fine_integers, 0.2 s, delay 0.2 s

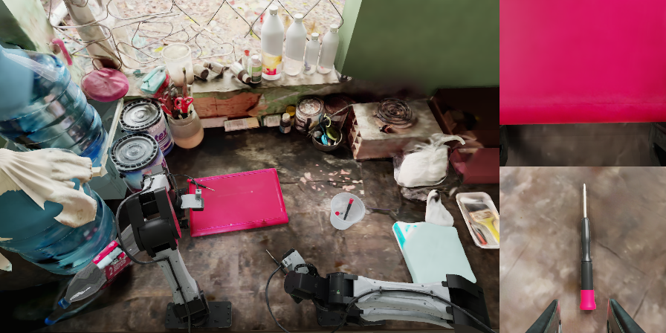R 103 -57 55, 46 36 -81, 60 -80 -2, 32. L 343 313 14, 3 -21 -98, -99 -12 -1, 98. Camera -115 49 984, 57 2 -82, -1 -100 -3
10272,-5698,5497,-26657,-8814,-8496,3168,34257,31301,1423,22451,-19859,2456,9820

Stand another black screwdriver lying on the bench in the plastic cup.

10270,-5701,5519,-26658,-8812,-8496,3242,34077,27809,1143,22674,-19653,2266,9820
